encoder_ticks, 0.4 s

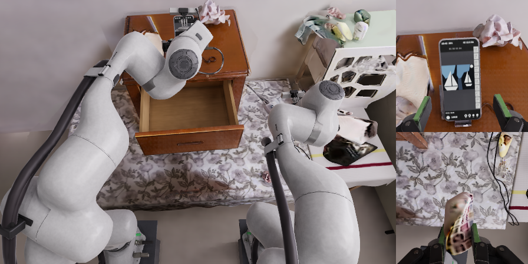R joints -20 -43 6 -152 9 118 -24, 358 -380 343, 17 2 -99, 13 -99 0, 37. L joints 6 -16 -34 -111 35 144 -52, 586 14 603, 85 4 -53, 4 -100 0, 91. Camera -104 -31 1187, 48 1 -87, -1 -100 -1
1823,1556,2113,321,2148,3385,1774,37,2118,1866,1657,780,2447,3691,1455,91

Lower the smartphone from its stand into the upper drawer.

1823,1556,2113,321,2148,3385,1774,0,2132,1888,1647,798,2469,3686,1434,91
